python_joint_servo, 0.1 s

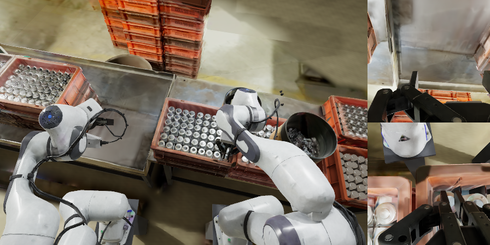R joints 18 -28 -10 -145 5 91 18, 256 -233 282, -47 8 -88, 17 99 0, 14. L joints 1 -62 8 -161 4 126 4, 347 352 388, 46 -1 -89, 1 100 -1, 88. Camera -84 -37 1192, 49 1 -87, 6 -100 1
right.servo_j([0.322, -0.487, -0.177, -2.529, 0.085, 1.584, 0.315])
right.gripper.move(0.014)
left.servo_j([0.024, -1.089, 0.137, -2.804, 0.078, 2.191, 0.075])
left.gripper.move(0.088)

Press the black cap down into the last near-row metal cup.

right.servo_j([0.322, -0.485, -0.177, -2.528, 0.085, 1.584, 0.315])
right.gripper.move(0.027)
